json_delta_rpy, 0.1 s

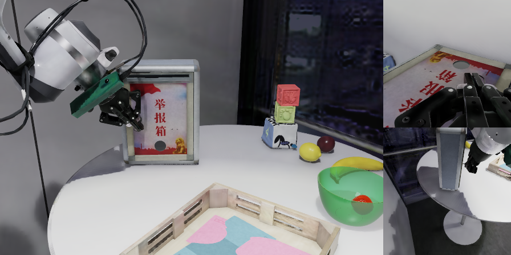R 585 299 134, 59 -10 -80, -68 47 -56, 6. Camera 209 -503 473, 52 77 -37, 83 -56 0

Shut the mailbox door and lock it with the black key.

{"arm": {"position": {"x": 0.3, "y": 1.2, "z": -0.4}, "rotation": {"roll": 1.8, "pitch": 2.4, "yaw": 0.1}, "grip": 0.00}}
